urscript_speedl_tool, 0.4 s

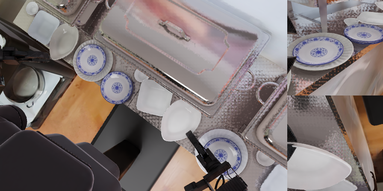R 41 802 -113, -44 68 58, -42 -73 54, 4. L -571 731 216, 84 54 6, -54 84 -6, 36. Camera 862, -18 98 6, 98 18 0

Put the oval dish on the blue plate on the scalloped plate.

speedl(in_tool([0.000, 0.016, -0.023, 0.00, 0.00, 0.00]), a=5) # right
rq_move(255) # right
speedl(in_tool([0.002, 0.000, -0.002, 0.00, 0.00, 0.00]), a=5) # left
rq_move(165) # left
